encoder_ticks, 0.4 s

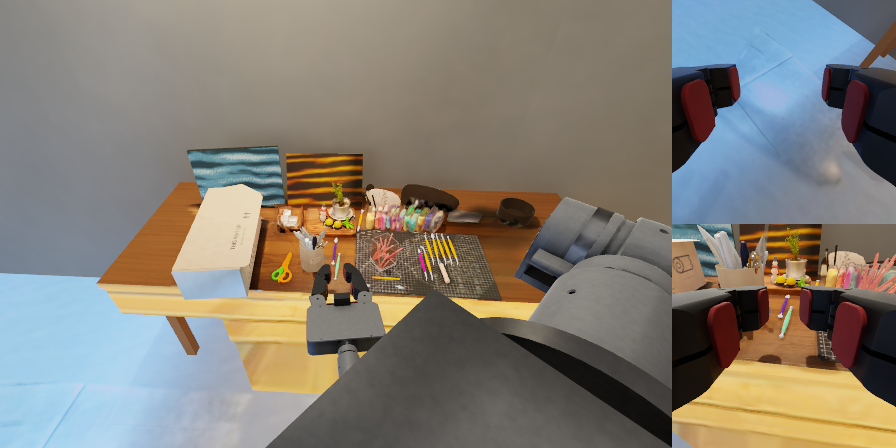R joints 90 -104 56 58 -95 -75 -69, 595 -487 76, 76 -62 -21, -63 -78 0, 48. L joints -82 -92 107 -96 21 45 -28, 702 411 -63, 73 0 -68, 2 -100 2, 106. Torso joints 569. Base. Head -43 39. Camera 116 -39 789, 57 -53 -63, -68 -73 0
3072,870,2683,2712,965,1195,1259,48,1113,1007,3261,957,2290,2557,1725,106,569,0,0,2048,1560,2491

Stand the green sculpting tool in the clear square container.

3107,880,2689,2677,986,1207,1270,42,1113,1007,3261,957,2290,2557,1725,106,569,0,0,2048,1561,2491
